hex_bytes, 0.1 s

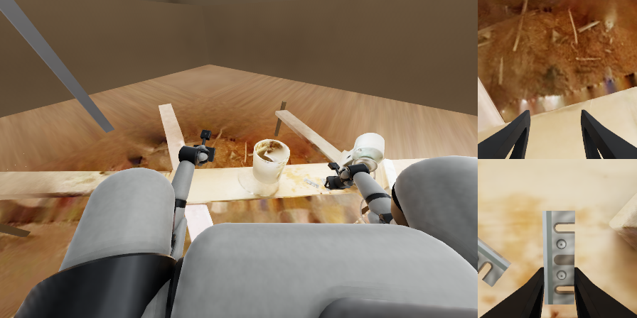R 523 666 425, -1 94 33, 100 0 2, 27. L -157 493 521, 10 66 75, 98 7 -19, 46. Base. Camera 679, 0 72 69, 100 0 0

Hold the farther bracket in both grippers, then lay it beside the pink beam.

800800800800800800FFF8008008008008008007D9800800800
